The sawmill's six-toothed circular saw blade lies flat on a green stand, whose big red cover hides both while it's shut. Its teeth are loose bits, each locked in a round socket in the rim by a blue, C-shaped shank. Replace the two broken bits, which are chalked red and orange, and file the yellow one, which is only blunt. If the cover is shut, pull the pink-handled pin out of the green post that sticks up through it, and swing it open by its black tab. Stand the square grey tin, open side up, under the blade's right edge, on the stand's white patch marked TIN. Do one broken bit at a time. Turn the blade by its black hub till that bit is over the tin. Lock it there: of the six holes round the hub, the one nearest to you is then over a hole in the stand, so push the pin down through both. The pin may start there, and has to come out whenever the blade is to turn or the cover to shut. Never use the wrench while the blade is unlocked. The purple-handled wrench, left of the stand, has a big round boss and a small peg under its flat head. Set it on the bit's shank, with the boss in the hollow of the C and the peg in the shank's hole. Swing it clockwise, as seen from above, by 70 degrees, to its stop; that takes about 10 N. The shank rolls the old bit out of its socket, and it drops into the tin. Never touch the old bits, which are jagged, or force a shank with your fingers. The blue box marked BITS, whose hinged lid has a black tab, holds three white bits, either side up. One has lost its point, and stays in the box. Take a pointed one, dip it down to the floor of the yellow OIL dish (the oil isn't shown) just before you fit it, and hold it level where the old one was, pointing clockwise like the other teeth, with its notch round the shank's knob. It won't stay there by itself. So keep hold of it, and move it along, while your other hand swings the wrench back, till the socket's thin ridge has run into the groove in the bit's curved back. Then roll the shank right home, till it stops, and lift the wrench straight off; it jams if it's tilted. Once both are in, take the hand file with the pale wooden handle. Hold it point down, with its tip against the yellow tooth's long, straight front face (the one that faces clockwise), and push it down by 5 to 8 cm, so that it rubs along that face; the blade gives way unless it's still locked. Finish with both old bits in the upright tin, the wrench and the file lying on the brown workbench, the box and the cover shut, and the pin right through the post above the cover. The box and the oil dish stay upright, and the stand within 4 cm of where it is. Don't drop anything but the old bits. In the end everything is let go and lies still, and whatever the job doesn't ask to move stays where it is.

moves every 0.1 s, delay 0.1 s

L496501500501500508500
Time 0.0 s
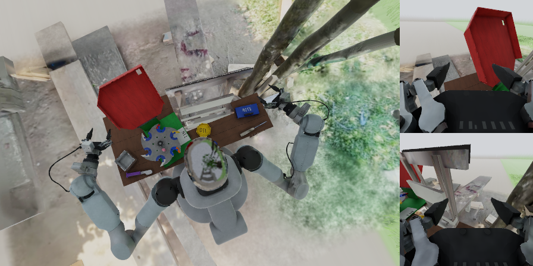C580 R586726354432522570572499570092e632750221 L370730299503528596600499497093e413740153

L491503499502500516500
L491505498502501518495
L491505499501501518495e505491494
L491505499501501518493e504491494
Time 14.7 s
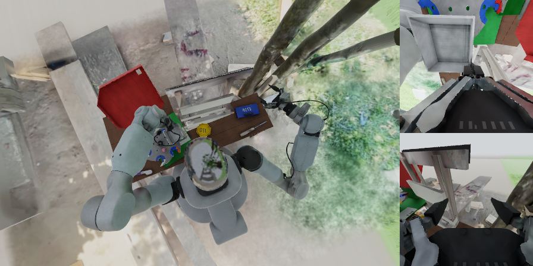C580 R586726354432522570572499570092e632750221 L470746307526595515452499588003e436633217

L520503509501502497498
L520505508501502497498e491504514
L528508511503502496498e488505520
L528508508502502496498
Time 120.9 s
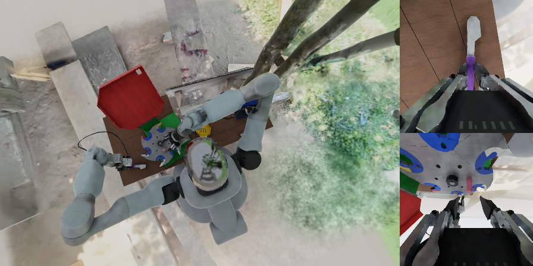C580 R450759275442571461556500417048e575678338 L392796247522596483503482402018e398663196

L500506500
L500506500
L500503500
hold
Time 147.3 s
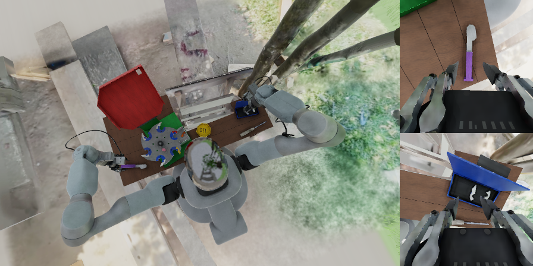C580 R581784344497600509582498557048e605643279 L388786249528595484503482402056e400661197

R508502503499507499500
R507503502499507499500
R506502504500507500500e472492513
R505502503499507500500e465490515
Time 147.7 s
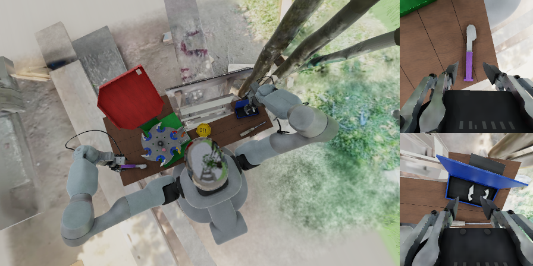C580 R582785345497600509588498548048e597639283 L388786249528595484503482402056e400661197

R508501502499505498500
R503501502
Re491498504
Re491498503
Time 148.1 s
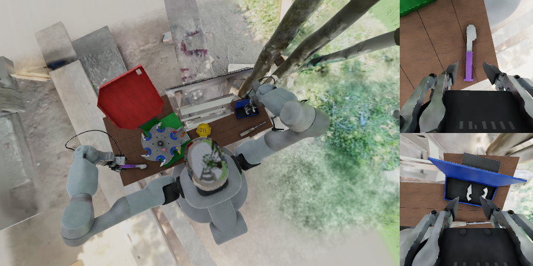C580 R584786346498600508590498543048e589637286 L388786249528595484503482402056e400661197

hold
hold
hold
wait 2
R500508501495499498488
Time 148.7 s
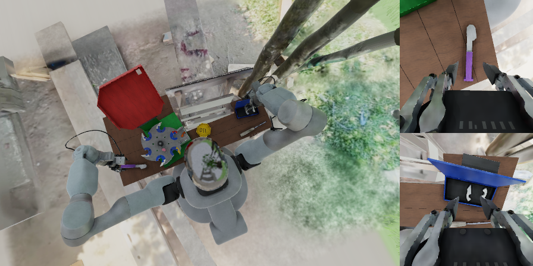C580 R584786346499600508590498543048e586637288 L388786249528595484503482402056e400661197

R500516502491499496488
R498520505490498496477e465511546
R499520506490498495483e456514548
R502514505494498496489 L504510499500501500487
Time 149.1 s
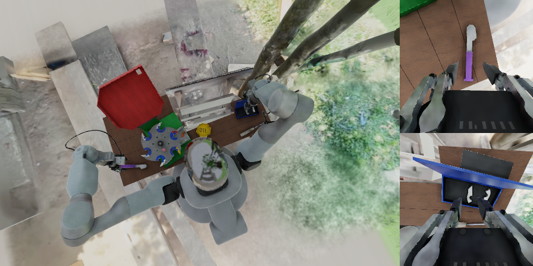C580 R584792346503600496590499544030e579640299 L388786249528595484503482402056e400661197

R500509502 L507517498500501500487
R499505500e484502508 L508515497499501499491
R499505500e481503509 L506512496499500500492
R502506499 L505512498500500500494
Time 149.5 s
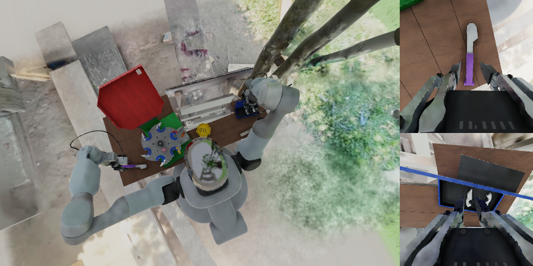C580 R583796347505600493589499546023e572642307 L390791249527595483502482402043e398663197

R501506499 L505511496
R501504500 L503508497
R500503500 L503507498500500500495
R500503500e492502504 L503507498
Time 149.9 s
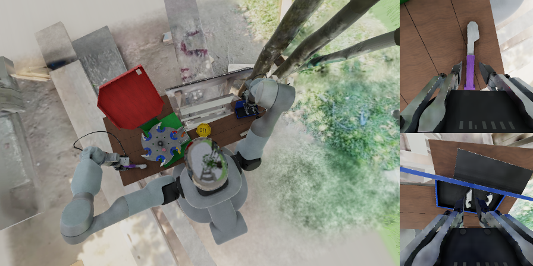C580 R584797347505600492589499545023e569643309 L391795248527595484502483402038e397664197

R500504500e492502505 L503506497
R501503499 L502506498
R500503500 L502507498
R500503501 L503506497
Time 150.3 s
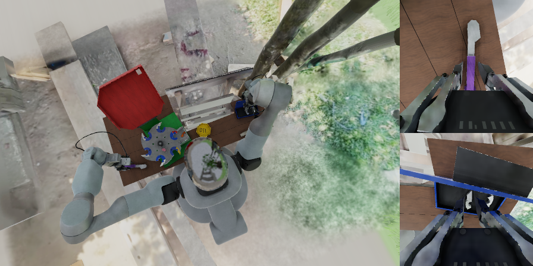C580 R584799347505600492589499545023e567644310 L392797248527595484502483402034e397665197

R500502501 L503505498
R499501500500500500477 L502503498499500500466
R499501500500500500477 L501502499499500500466
R499501500500500500486 L500501500500501499477
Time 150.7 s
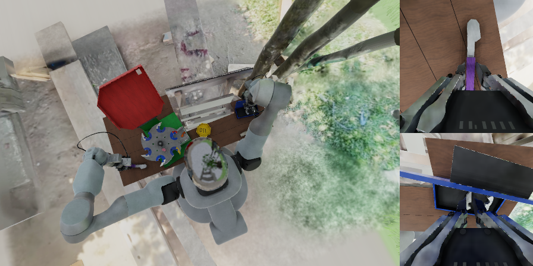C580 R584799347505600492589499545012e567645311 L392798247527595483503482402021e396666197

R499501500500500500490 L500501500500500499483
R499501500500500500490 L500501499500500500483
R499501500500500500490 L500501499500500500483
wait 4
R499487499502499501490 L498478499
R499474497505498502490 L496456498500500501490
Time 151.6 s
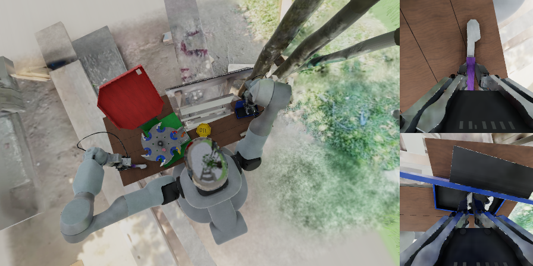C580 R584798347505600493589499545011e568644309 L393797247528594483502482402018e397665197

R499477493504494503490 L492453501502500503490
R497488488500491504490 L494462500502499502490
R496492487499491505490 L495466499501499502490
R495493487500489504490e518494483 L497466505502499503490
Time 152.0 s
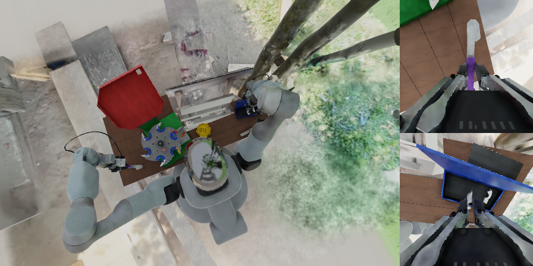C580 R583791344501600496584501554011e570639301 L390780247526595485503483401018e406656194

R494495486500488504490e518495484 L502465510502498502490
R491497486499488505490 L505466512502499502490
R493498487499489503490 L509473518503499502490
R492499487499488503490 L516479523503498501490
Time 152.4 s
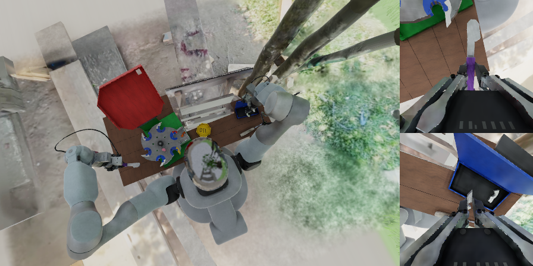C580 R581789339496600495573506568011e576637295 L391766250523596488506486401018e414650192

R491499487499488503490e516499489 L519483524502499501490e516484513
R490499488500488502490e517499489 L521487524501499501490e516483519
R488499490500487503490 L523492525501499501490
R488500490500487503490 L525494525501499500490
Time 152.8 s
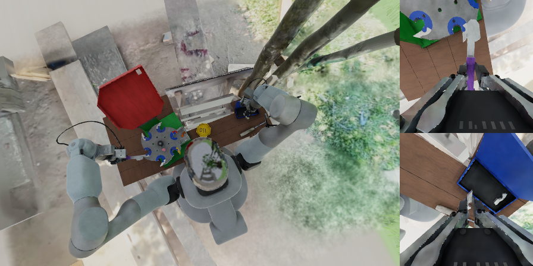C580 R578789334494600494560508580011e580636292 L399760261522597492510489401018e420644197

R488500491499488502490 L526495525501498500490
R486500490499487501490 L527496525e512489518
R487500492500487501490 L528497524501499500490e513489518
R487501492500487502490e507501496 L528498523502499500490
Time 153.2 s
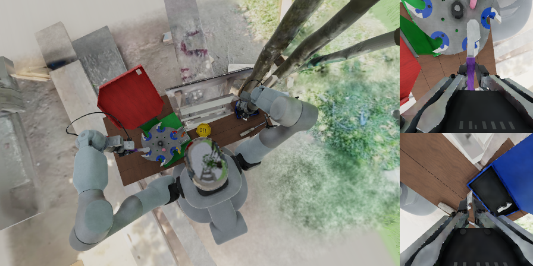C580 R573789330493599492544510589011e581636290 L409758272522597494513491401018e423641203

R487500493500487501490e509501497 L529499521502499500490
R484500493500487502490 L530499521501499500490
R484500494500487501490 L531500519501499501490
R485500494499487501490 L532502517501498501490
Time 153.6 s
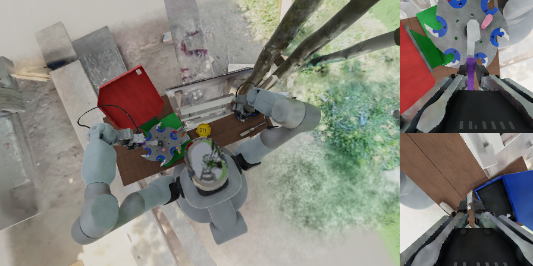C580 R568789327493599491526511596011e582636290 L420757281522598498516494401018e427638208

R486500494499486501490 L534503515501499501490
R487501495500487501490 L534505514502499501490e504498506
R486501495500487501490 L535505512e502499505
R486500495500486500490e504501501 L536505511501499500490
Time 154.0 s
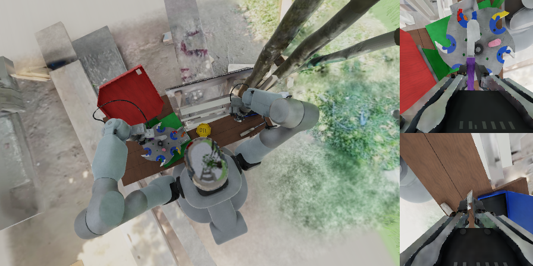C580 R563789325494599489507511599011e581636290 L433758288520598501519498402018e430636212

R483500494500484500490e504502502 L528511508
R478500493501482502490 L522516505501500501490
R478500493501480502490 L513521501
R479501494501480501490 L506522498
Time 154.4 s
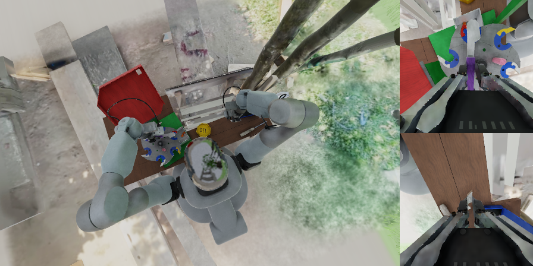C580 R556789323495599489483510598011e582637291 L443763293519598504521500402018e432635216

R479500494501480500490 L502514497e490504507
R479500494501480500490e500503506 L501504498e492503501
R479500494501480501490e504504506
R478500493501481502490
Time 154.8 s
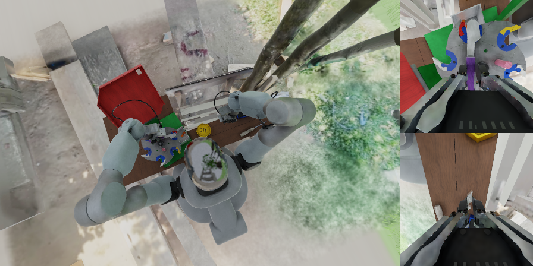C580 R548790321498599490456508589011e579637293 L444768292519598504521500402018e429636219

R478499493501481501490
R479499494502480501490
R479499494502480501490e500503507
R479499493502481501490e503504508
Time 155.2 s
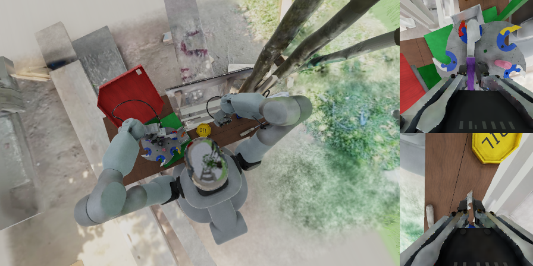C580 R540789318499600491432506573011e577637295 L444768292519598504521500402018e429636219

R478499493502481501490
R479499493502480501490
R479499493503480501490e498503506
R479498493503481501490e501504508
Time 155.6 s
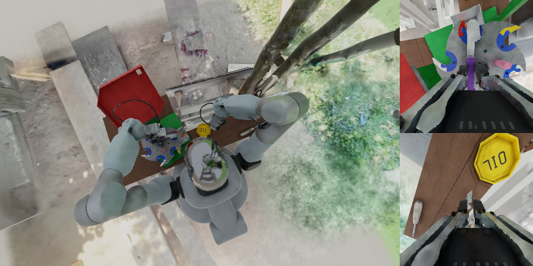C580 R532789316500600495415503552011e575638297 L444768292519598504521499402018e429636219

R478498491503481501490
R478498491503481501490
R479499491504480501490e495503507
R479499491504480501490e498505510
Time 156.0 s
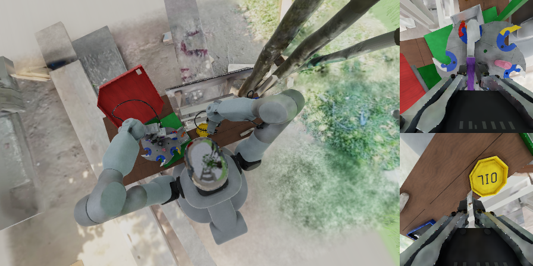C580 R524788313499600500404499527011e573638299 L444768292519598504521500402018e429636219

R480499489503483501490
R483499491504485500490
R486500493504487500490
R492500496502493500490e504507512
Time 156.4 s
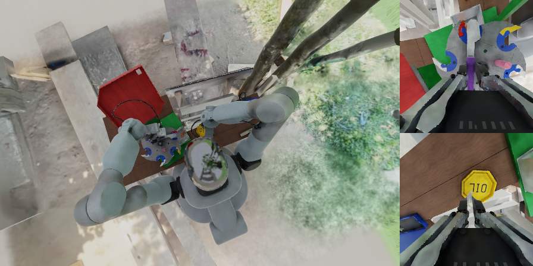C580 R517788310498600505400498503011e570639301 L444768292519598504521499402018e429636219

R494500496501495500490e508510516
R492500495501494501490
R493500496502494500490
R494500497502495500490
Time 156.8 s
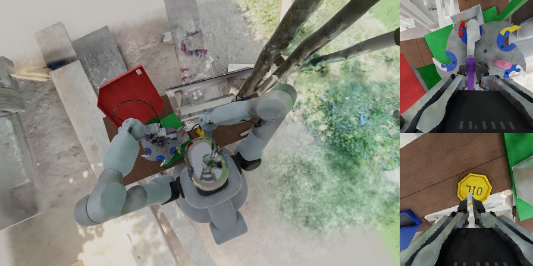C580 R514788308498600507400498495011e570641305 L444768292519598504521499402018e429636219

R494500498502495500490e502506510
R495500498501496500490e504508513
R494500496500496500490
R495499498502496500490
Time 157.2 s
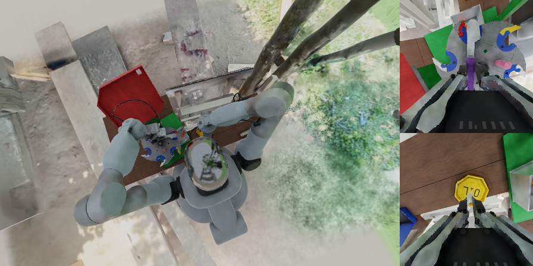C580 R512788307497600508401498489011e570643307 L444768292519598504521499402018e429636219

R497499499502497500490
Re503504505
Re505504506
hold
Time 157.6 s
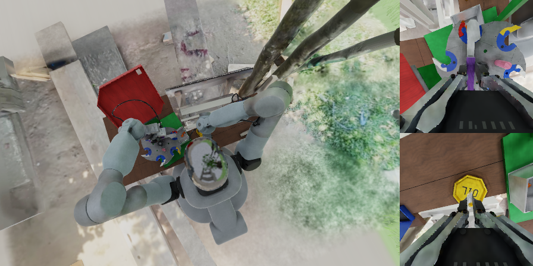C580 R511788307497600510401499486011e569643308 L444768292519598504521499402018e429636219

hold
hold
L500504500
L501507500
L501506499
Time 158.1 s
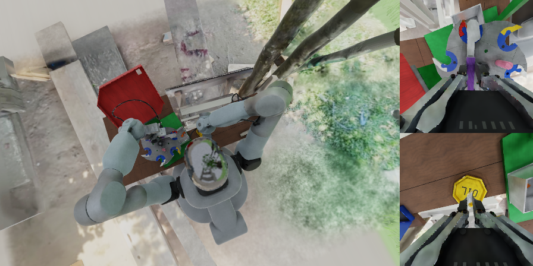C580 R511788307497599510401499486011e569643309 L444769292519598504521500402018e429636219

L501503499
L500502499
L500502499
L500505499
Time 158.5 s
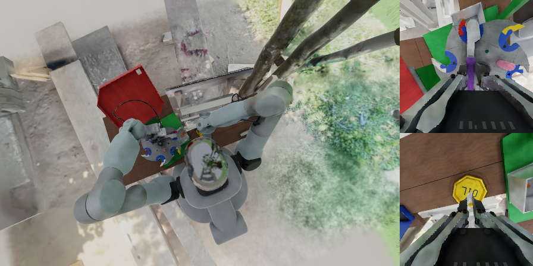C580 R511788307497599510401499486011e569643309 L444770292519598504521500402018e428636221

L500507499
L500508499
L500507499
L500505499
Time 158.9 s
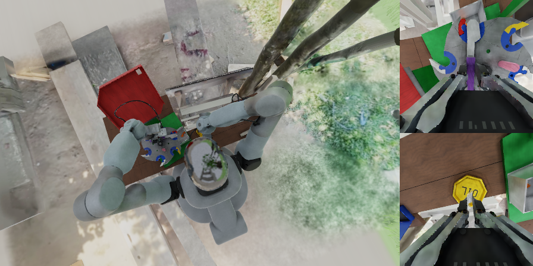C580 R511788307497599510401499486011e569643309 L444772292519598504520500402018e428636222

L500502498
hold
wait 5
L500500502500503500490
L500500504500507500490
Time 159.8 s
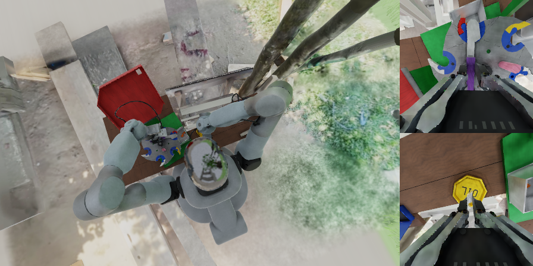C580 R511788307497599510401499486011e569643309 L444773292519598504520500402018e427637223

L500499506500509500490
L499499507500509500490
L499499507500509500490
L499499508500509500490
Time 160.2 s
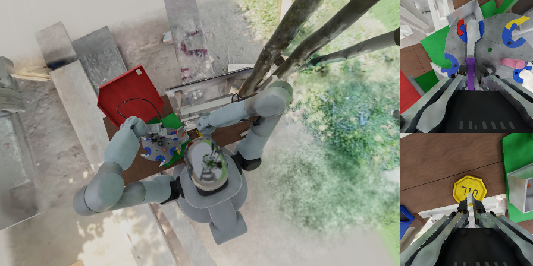C580 R511788307497599510401499486011e569643309 L445773294520598501507499400018e426637226

L499498510501509501490
L499498510501509501490
L500498511501509500490e493505508
L500498511501509500490e492505508
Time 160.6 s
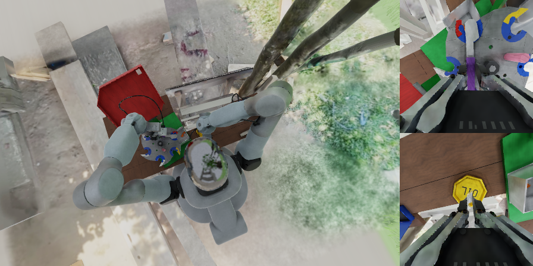C580 R511788307497599510401499486011e569643309 L445773296520598497492498400019e424638230

L500498511501509500490
L501498511501509500490
L501498512501509500490
L501498512502510500490
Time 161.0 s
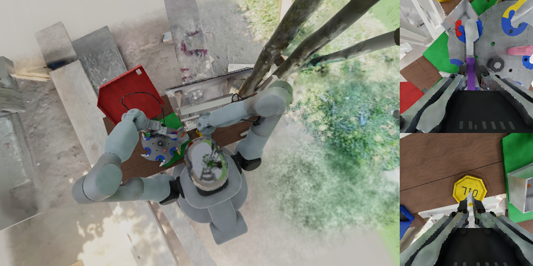C580 R511788307497599510401499486011e569643309 L445773298519598494481498402019e423640233

L502498512502509500490
L502498511501509500490
L503498511501509500490
L503498511501509500490
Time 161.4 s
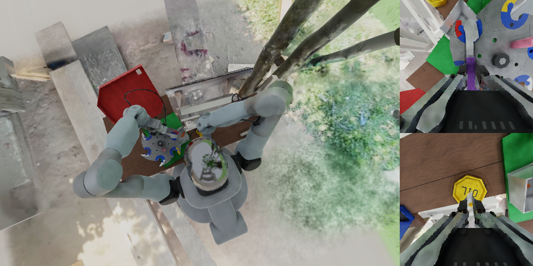C580 R511788307497599510401499486011e569643309 L445773300519598492468498405019e422641237

L503498511501509500490
L504498511501509500490
L504498511502510500490e495505508
L505498511502510499490e494506508
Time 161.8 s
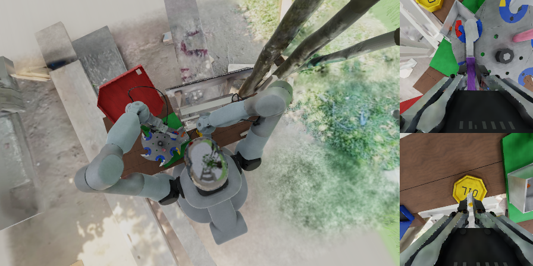C580 R511788307497599510401499486011e569643309 L446773302517598490456498410019e422642241

L505498511501509499490
L505498511501509500490
L506498511501509500490
L506498511501509499490e493507508
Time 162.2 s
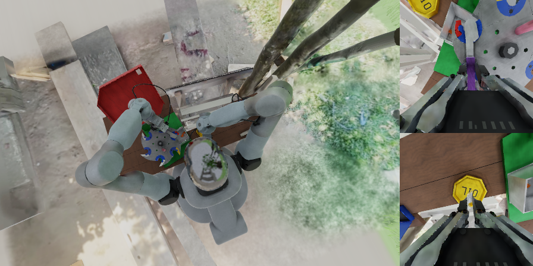C580 R511788307497599510401499486011e569643309 L447773304515598487444498417019e421644244

L506498510501509499490e489509507
L507498510502509499490
L507498510502509499490
L507498510501509499490
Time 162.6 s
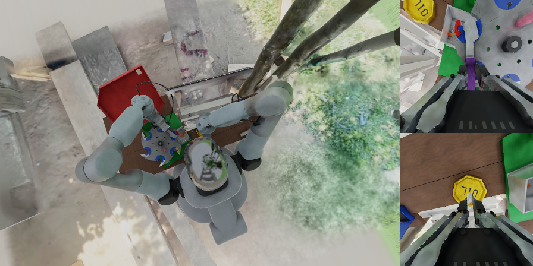C580 R511788307497599510401499486011e569643309 L449773306514598485433498425019e418646247

L508498510501509499490e490510508
L508498510501509499490e486513507
L509498509501509499490
L509498509502509499490
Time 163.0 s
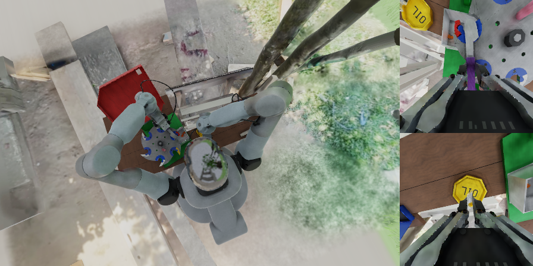C580 R511788307497599510401499486011e569643309 L450773308512598483423498436019e414650250

L509498509502509498490e488512505
L509498509502509497490e482516504
L510498508503509497490
L510498508503509497490
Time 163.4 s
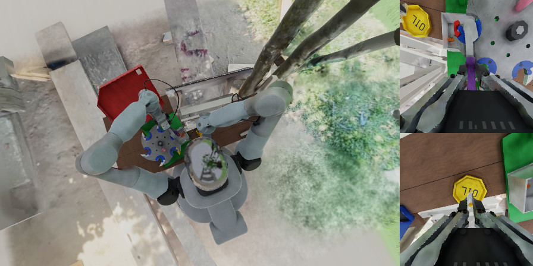C580 R511788307497599510401499486011e569643309 L452773309511598483416500446019e411654252

L511498508502508497490e486515505
L511498508502508497490e483519506
L512498508502509497490
L512498507501509497490
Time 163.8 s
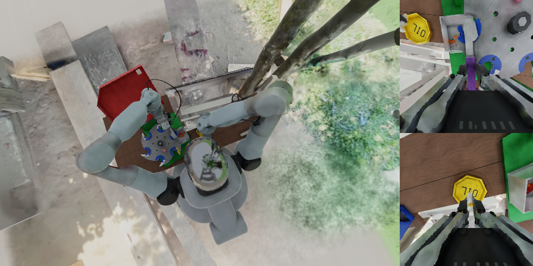C580 R511788307497599510401499486011e569643309 L454773311510598483410502457019e406659253

L507499506501501498490e491512504
L502500505501493498490e486513498
L500500504501490498490
L498500503500490500490
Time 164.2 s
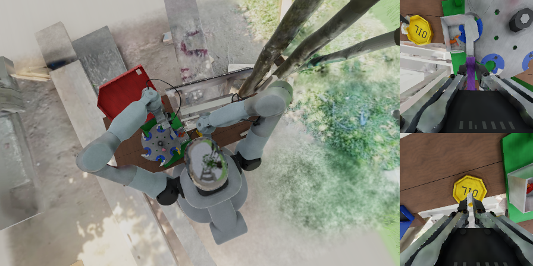C580 R511788307497599510401499486011e569643309 L454773311511598483410503456019e403662254

L497500502500490500490
L495500501500490500490e495503494
L495500499499491501490e495502495
L496501498499491501490
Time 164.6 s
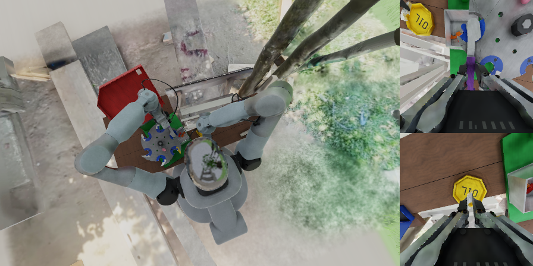C580 R511788307497599510401499486011e569643309 L452773312513598485417502444018e402662251

L496500497499491501490
L495500496499490501490
L495500496499490501490
L496500495499491500490e503493492
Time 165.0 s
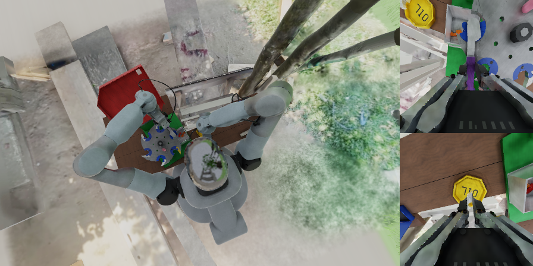C580 R511788307497599510401499486011e569643309 L450773311513598486425500433018e402662249

L496501496499495500490e504493495
L498501497
L498500498
L498500498
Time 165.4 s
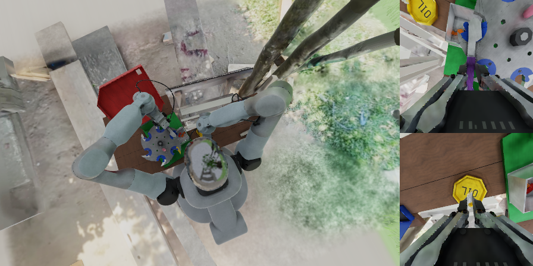C580 R511788307497599510401499486011e569644309 L450773310514598486430500429018e402660248

L498501498
L498501498
L498501498
L498500498
L498500498
L498501498
L498501498
L498500498
L498500498
R499510500 L498501498
R499518500 L498501498
R502515499e495513518 L498500498
R502512500e500514518 L498500498
R499512498 L498501498
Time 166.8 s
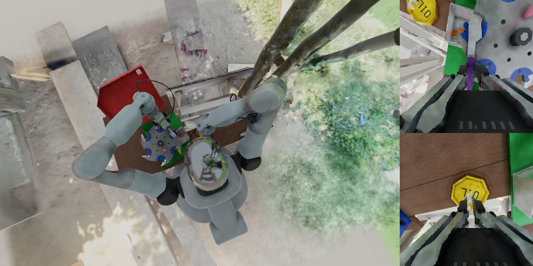C580 R511793308497599510401499486011e566647314 L450773310514598486430500429018e402660248

R499510498 L498501498
R500509500 L498500498
R501508501e502511513 L498500498
R501507500e504513514 L498501498
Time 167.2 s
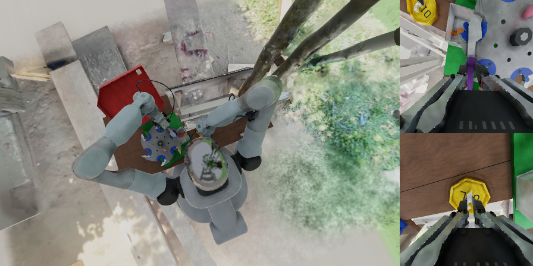C580 R511797307497599510401499485011e564650318 L450773310514598486430500429018e402660248

R499504498 L498501498
R499503499 L498500498
R499504501 L498500498
R499505501e501508508 L498501498
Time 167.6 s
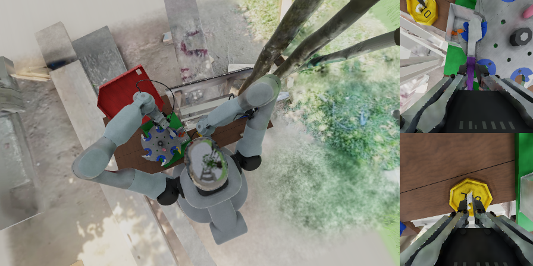C580 R511799307497599510401499486011e565653321 L450773310514598486430500429018e402660248

R500505501e503509509 L498501498
R500503499 L498500498
R500503499 L498500498
R500502499 L498501498
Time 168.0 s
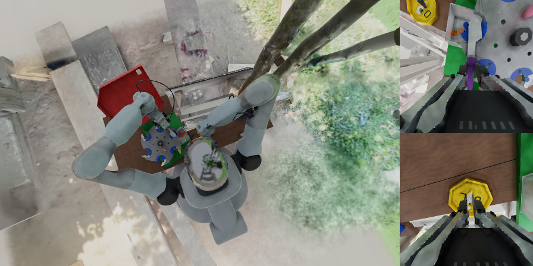C580 R511800307497599510401499486011e565655323 L450773310514598486430500429018e402660248

R500502499 L498501498
R500502499 L498500498
R500502499 L498500498
R500502499 L498501498
R500502499 L498501498
R500502499 L498500498
R500502499 L498500498
R500502499 L498501498
R500502499 L498501498
R500502499 L498500498
R500496500 L498500498
R500490500 L498501498
R496478500499499501490 L498501498
R492469499499497501490 L498500498
